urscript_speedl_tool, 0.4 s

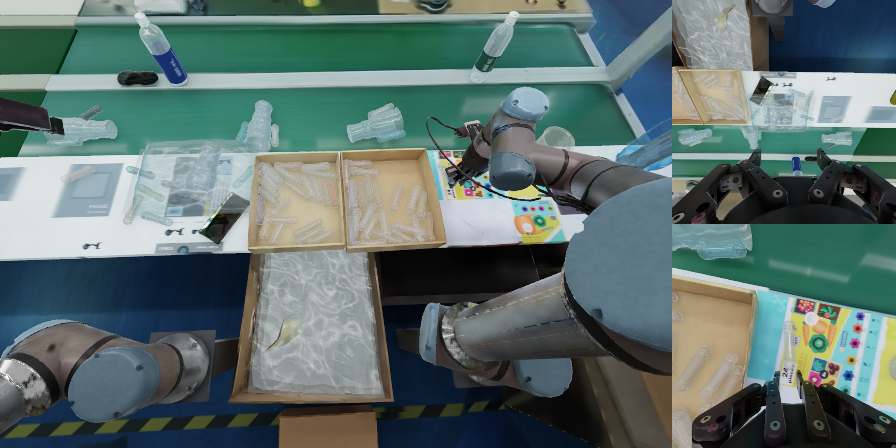R 378 702 405, 0 100 1, 97 0 23, 28. L -454 332 277, -2 88 48, -100 0 -5, 88. Camera 755, 2 93 36, 100 -2 0

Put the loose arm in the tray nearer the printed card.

speedl(in_tool([0.030, 0.004, -0.001, 0.00, 0.00, 0.00]), a=5) # right
rq_move(147) # right
speedl(in_tool([0.000, 0.000, 0.000, 0.00, 0.00, 0.00]), a=5) # left
rq_move(0) # left
